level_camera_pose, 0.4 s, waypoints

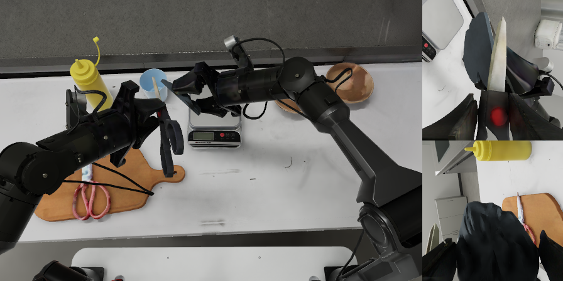R -53 591 347, -88 46 13, 46 89 -7, 74. L -101 519 272, 58 52 62, 30 -85 43, 27. Camera 863, -1 92 39, 100 1 0
R487648337412546513546589493074 L475630318558552562530415543027

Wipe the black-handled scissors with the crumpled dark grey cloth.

R483643344410538523529590467033 L473627332547542577496413550000
